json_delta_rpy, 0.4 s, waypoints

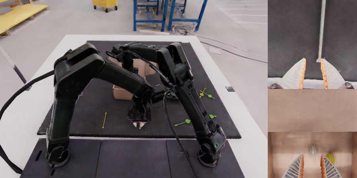R 423 23 77, 29 -6 -95, -11 -99 3, 22. L 161 -22 28, -1 2 -100, -2 -100 -2, 18. Camera -220 2 629, 72 0 -69, 0 -100 0

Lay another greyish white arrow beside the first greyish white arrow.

{"right": {"position": {"x": -18.5, "y": -18.3, "z": 64.0}, "rotation": {"roll": 5.5, "pitch": -0.7, "yaw": 0.5}, "grip": 0.25}, "left": {"position": {"x": 37.2, "y": 65.6, "z": 25.6}, "rotation": {"roll": -0.7, "pitch": -0.2, "yaw": 5.8}, "grip": 0.22}}
